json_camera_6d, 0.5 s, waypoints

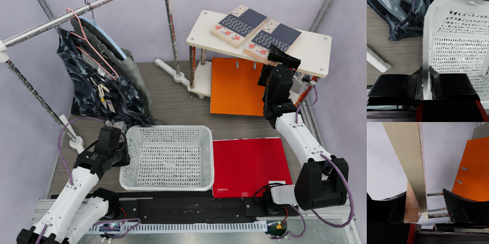R 314 -230 856, 35 -78 52, -1 55 83, 87. L -225 141 932, 11 -6 99, 99 -8 -12, 16. Camera 961, -3 -51 -86
{"right": {"position": [0.314, -0.230, 0.856], "rotation": [0.936, 0.298, -0.185, -0.011, 0.553, 0.833], "gripper": 0.087}, "left": {"position": [-0.225, 0.141, 0.932], "rotation": [-0.083, -0.995, -0.049, 0.990, -0.076, -0.117], "gripper": 0.016}}

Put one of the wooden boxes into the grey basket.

{"right": {"position": [0.299, -0.176, 0.861], "rotation": [0.936, 0.283, -0.207, -0.011, 0.612, 0.791], "gripper": 0.087}, "left": {"position": [-0.225, 0.141, 0.932], "rotation": [-0.083, -0.995, -0.048, 0.990, -0.076, -0.117], "gripper": 0.000}}
